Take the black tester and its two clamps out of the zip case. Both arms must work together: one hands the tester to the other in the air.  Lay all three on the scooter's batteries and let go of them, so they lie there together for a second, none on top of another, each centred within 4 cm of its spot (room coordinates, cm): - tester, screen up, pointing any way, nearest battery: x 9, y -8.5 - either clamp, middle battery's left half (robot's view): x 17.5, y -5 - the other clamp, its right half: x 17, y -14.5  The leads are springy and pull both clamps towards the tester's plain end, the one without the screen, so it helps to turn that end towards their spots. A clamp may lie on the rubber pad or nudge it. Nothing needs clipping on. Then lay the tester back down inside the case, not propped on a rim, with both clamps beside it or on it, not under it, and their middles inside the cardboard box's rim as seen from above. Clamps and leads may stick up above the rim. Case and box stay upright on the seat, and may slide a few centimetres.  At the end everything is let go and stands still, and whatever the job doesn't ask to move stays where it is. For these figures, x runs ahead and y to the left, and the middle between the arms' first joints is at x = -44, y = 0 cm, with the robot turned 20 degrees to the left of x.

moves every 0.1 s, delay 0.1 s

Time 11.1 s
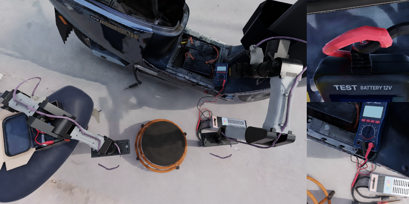C571 R617672352497589545600499509094 L373730301499599488598503520082

L505512501500500497500
L505511501500500497500
L505511501500500497500
L505511501500500497500
L505510501500500497500
L505510501500500497500
L505510501500500497500
L505510501500500497500
L505510501500500497493
L505510501500500497494
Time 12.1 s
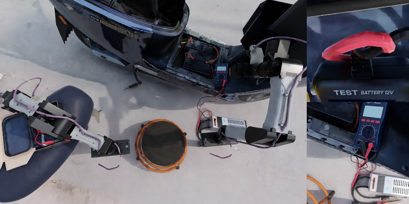C571 R617672352497589545600499509094 L373731301499599488598503520079

L505510501500500497500
L504509501
L504509501
L504509501
L504509501500500497500
L504509501
L504509501500500497481
L504509501500500497481
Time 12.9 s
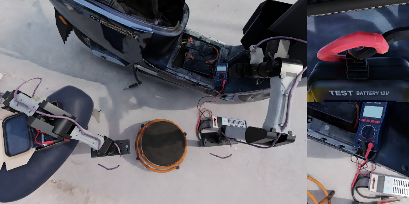C571 R617672352497589545600499509094 L373731301499599488598503520075

L504509501500500497483
L504509501500500497483
L504509501500500497483
L504509501
L504509501
L504509501
L504509501
L504509501
L504509501
L504509501
L504509501
L504496501502500497490
L504484501503500498490
L503471501505500498490
L503460501506500498490
L505447501509501500490
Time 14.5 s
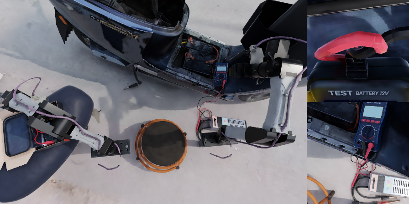C571 R617672352497589545600499509094 L373728302500600490598502520075

L507438499510501501490
L511427498514501503490
L513417499518501506490
L516412501522501509490
L518412502524502510490
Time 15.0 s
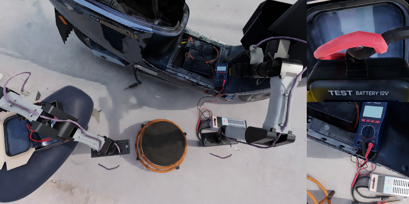C571 R617672352497589545600499509094 L374708303496600505598502521075

L520415504525502510490
L521417506525502510490
R494501499503503506500 L530428511525500507490
R488501498506507512500 L539436516525498504490
R482501496509510518500 L554451523525495497490
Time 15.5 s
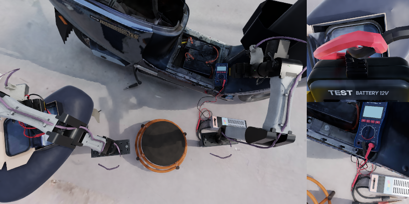C571 R616673352495589545600502507094 L380685304488595530597506523075

R479497496512511522500 L564461528525492492490
R478494499513512523500 L571471532524489485490
R478494501513512524500 L573474535524488481490
R477495503513513524500 L571474535522486477490
R477495503513512525500 L570475534519484474490
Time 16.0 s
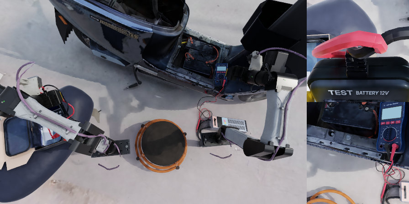C571 R610675349483580557597525493094 L406679314499588547593484533075

R477493503514512525500 L570474534517483472490
R476491504514512525500 L571475533516483471490
R476491504514512525500 L571475532515482472490
R477490505514512525500 L570475531515481472490
R479490505514513525500 L569475531515480474490
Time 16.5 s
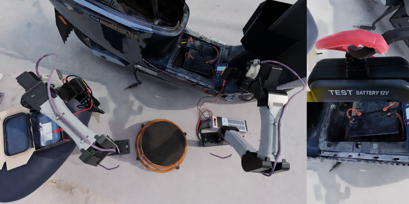C571 R602676347473565571584551484094 L434677325517582555577454545075

R480489505514513524500 L567475531516480475490
R483488505514514524500 L565475532519479478490
R485488506515515524500 L559476532521478480490
R487488506515517524500 L555475534524476482490
R488487506514517524500 L552471537527475483490
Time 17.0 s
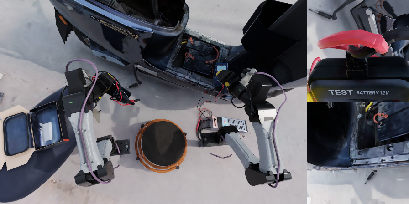C571 R592677345466547582565574484094 L466680331528573563558435550075

R490484506515518524500 L551468540530474483490
R492485507514520524500 L551463542533473481490
R493487506514520525500 L551457543535472479490
R496485506515521526500 L552452543537472477490
R499484505515522526500 L553450544537472475490
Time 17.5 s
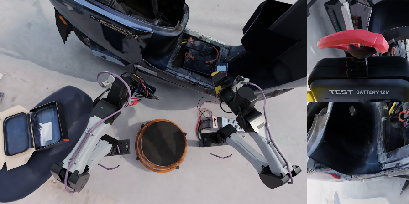C571 R584677344468528590543590487094 L493687338523560576546424546075

R499483504515522527500 L554449541537472473490
R498482505515522527500 L555447539537473471490
R498483506515521526500 L555446536537475469490
R495486513512519522500 L555445533536476468490
R492487517510516519500 L555442531536477466490
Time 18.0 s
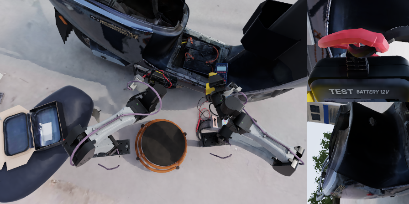C571 R577677345478509597518598494094 L520692349512538592533411532075

R487486524508512515500 L558438529535478465490
R483487527506508511500 L559433528536479463490
R489486519505504509500 L535431519530483466490
R496480510506503509500 L511434511523487471490
R503476502506502509500 L490437504516490476490
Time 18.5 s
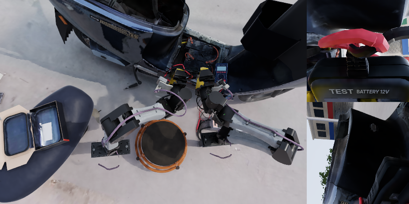C571 R570680353487507599513599494094 L544692357503513599516402512075

R503478501505501508500 L489441504513492478490
R503483500504501506500 L491448504511494481490
R503486500503501505500 L493449503511495482490
R502489500503501503500 L494454503510496483490
R502493501 L494463501508498487490
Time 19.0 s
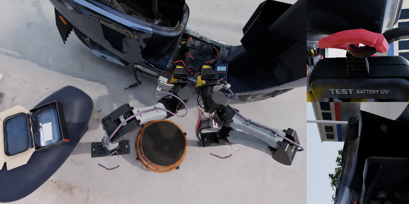C571 R571675353487503599507600498094 L542683358497505600505400506075

R501497501 L496476500505499491490
L499488500503501495490
L503499500
L504505501
R500502500 L503506501
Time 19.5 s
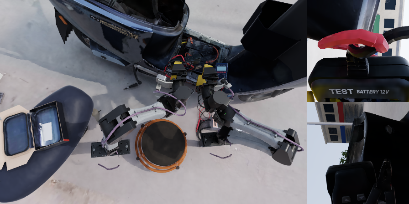C571 R571674353488501599505600499094 L541675358495500600495400500075

R499502500 L503506501
R499502500 L503507500
L503506500
L503506500
L502506500
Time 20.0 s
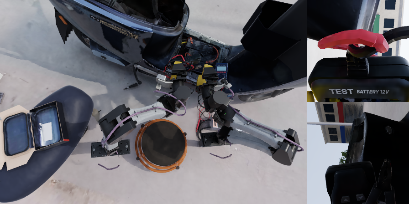C571 R571674353488501599506600499094 L541675358496500600495400500075

L502506500
L501506500
L501506500
L500506500
L500506500
L500505500
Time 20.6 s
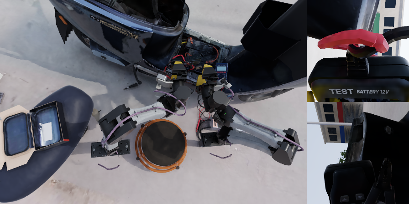C571 R571674353488502599507600499094 L541676358497500600495400500075

L500504500
L501503500
L501502500
L501502500
hold
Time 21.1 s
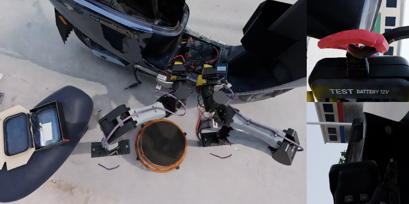C571 R571674353488502599507600499094 L541677358497501600496400501075

hold
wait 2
R492501509
R484500515
R482498518
R485494518
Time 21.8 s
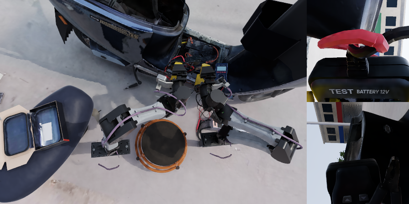C571 R567677357488504599510599497094 L541677358497501600497400501075

R491491516502499504500
R493486514503499505500
R492489511502498504500
R493493509502498503500
R495494509502498503500
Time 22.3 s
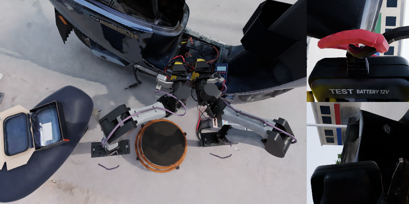C571 R565676362490503599509600498094 L541677358497501600497400501075

R496494510501498503500
R496493511501498502500
R496492510501497503500
R496494507501497502500
R496496504501497502500
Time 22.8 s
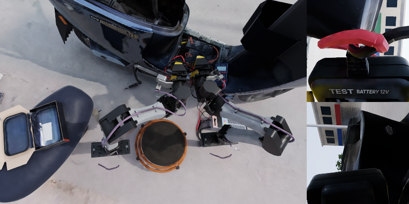C571 R565676366490503599508600498094 L541677358497501600497400501075

R496495502501498502500
R496495502501498502500
R497495502501498502500
R497495502501498502500
R498495501
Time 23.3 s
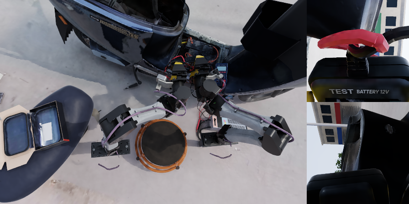C571 R564675366489503599508600498094 L541677358497501600497400501075

R498497501
hold
hold
hold
hold
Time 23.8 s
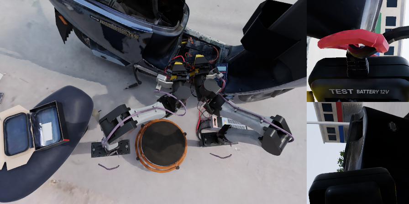C571 R563675366488502599507600499094 L541677358497501600497400501075

R501500500500500500460
R501500500500500500460
R500500500500500500466
R500502499499500500478 L500498500
R500502499500500500478 L499498500
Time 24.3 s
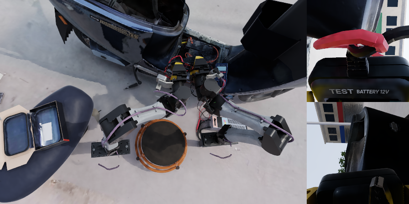C571 R563674366488502599506600499065 L541677358497501600498400501075

R500502499500500500478 L500498500
R500502499 L500498500
R500502499 L500498500
R500502499 L499498500
R500502499 L500498500
R500502499 L500498500
R501502500 L500498500
R501502500
R501502500
L500498500
R500502500 L500498500
L500498500
L500498500
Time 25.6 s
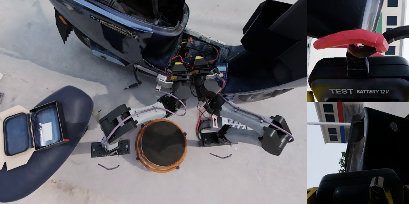C571 R563674366488501599506600499065 L541677358497501600498400501075

L499498500
L499498500500500499516
L499498500500500499516
L499498500500500500513
R500498500 L500502500499500504500
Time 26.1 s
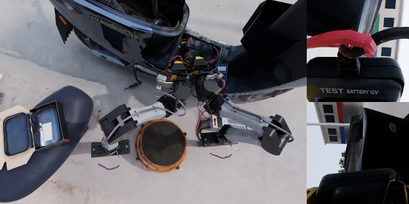C571 R564675366488501599505600499065 L541676358497500600493400500089

L500503500498500505500
L500503500498500505500
R499498500 L500503500498500505500
R499498500 L500503500499500504500
R499498500 L499503485499500504500
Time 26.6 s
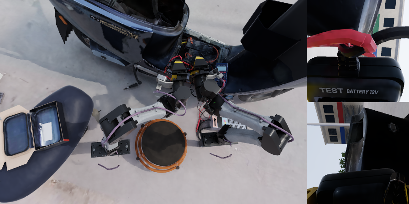C571 R564675366488502599505600499065 L541676358497500600493400500089

R499498500 L498503471499500503500
L488503461499499503500
R500496500 L479505456
R502494501496499502490 L465513466498498504500
R504493501492498502490 L458520476498497507500
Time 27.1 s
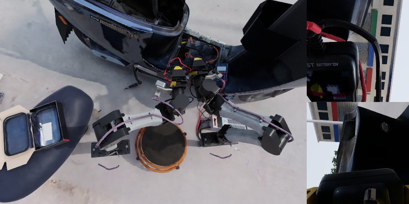C571 R563679366487507599512599495065 L537672345499498600491400498090

R506491502490498502490 L461522483497498508500
R509487502487498503490 L471521489498501513500
R510488502484497503490 L479521493498505517500
R510492502480496502490 L491525497499508524500
R510497500478495501490 L500526500499511528500
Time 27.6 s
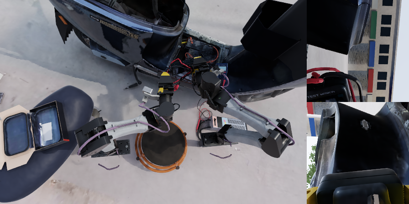C571 R565680368484528595519595475065 L525673340500498600498400498090

R509501499476495500490 L507525502500513530500
R508505498475495498490 L509525502500515531500
R506508499474495497490 L510523502500515532500
R506511498474494497490 L510524501500516532500
R507510497474495497490 L511526501499516533500
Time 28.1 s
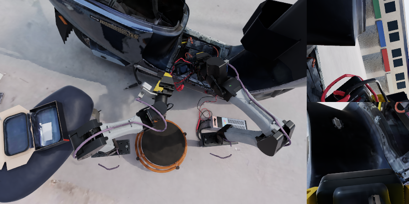C571 R569682370481557580527581449065 L526674342515496599525404492090

R508509496474495497490 L511531501498516534500
R508507496475494496490 L512533500498516535500
R508507496475493495490 L512535500498516535500
R509508495475493494490 L511537499498516535500
R509508494475493493490 L510537499498516535500
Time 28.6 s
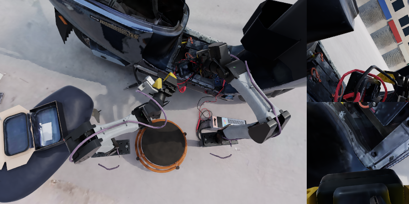C571 R572685372481580557535560428065 L528675343531499595551416483090

R512507498479491490490 L510537499497516535500
R514504502483489487490 L510537498497516535500
R517501508488487483490 L510534499498516534500
R519499512492485480490 L510530499498516532500
R520498514494484478490 L510527499499516531500
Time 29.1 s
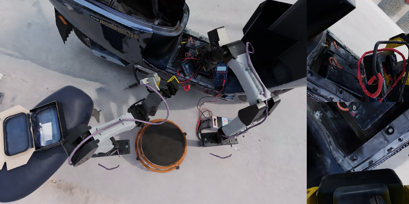C571 R575686378488591540552540425065 L530680344544511589573438472090

R523498515496484476490 L509526498499516531500
R526498517496484475490 L509527497499516531500
R527498517496484474490 L508528498498515531500
R530498520497486475490 L507529498498515531500
R532499522498487475490 L506531498498515532500
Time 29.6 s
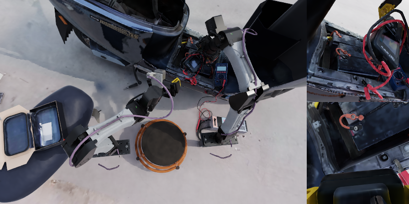C571 R579684388502592539575524438065 L532681345553522582582463457090

R534501526500489478490 L506535499497515531500
R536501530502491480490 L506538499496514531500
R531502525502494484490 L504538498495511526500
R530501528504496486490 L504536498496511525500
R528501533505496487490 L503535498496511525500
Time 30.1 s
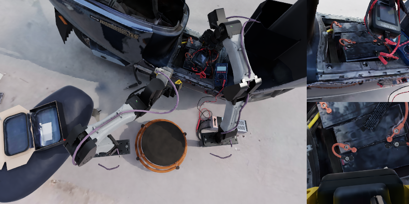C571 R588686400513590542585512448065 L533683345556535575582487445090

R525500531506497489490 L502532500496509522500
R525507533505498491490 L501530499495507517500
R525513531503499492490 L499529498495504512500
R522523529500500494490 L499528498495502509500
R519530526498502496490 L500526499495501507500
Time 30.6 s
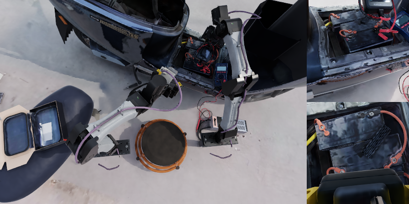C571 R595690412517587546588508452065 L534684346556543571579500439090

R514536516494503499490 L500525499495501506500
R510537509492505502490 L500522499495500505500
R506536499490507506490 L499515498496500503500
R504537491487509508490 L498509498
R502537483484510510490 L499505499
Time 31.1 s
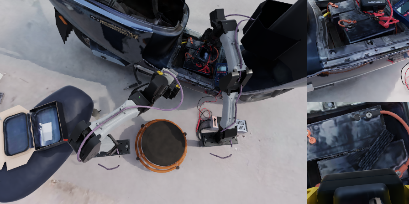C571 R597705417516591537586506449065 L534689345554548569578501438090

R502536480483510510490 L499504499
R502532479484510509490 L499504500
R503521481488508506490 L499503500
R502516482489507505490
R502517483489507504490
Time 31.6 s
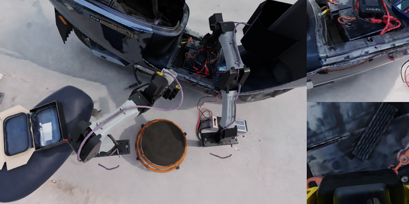C571 R597715414508597525581508442065 L534691345554549569578501438090

R503518483489507504490
R504519483489506503490
R505517484489506503490
R505518483489506502490
R504517484489506502490
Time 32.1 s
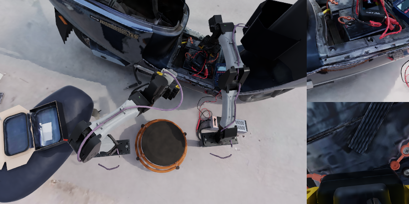C571 R596718412504598519578509438065 L533691345554549569579501438090

R504516484489505502490
R504514485490504502490
R505510486492504501490
R505506487493504500490
R505505487493504500490
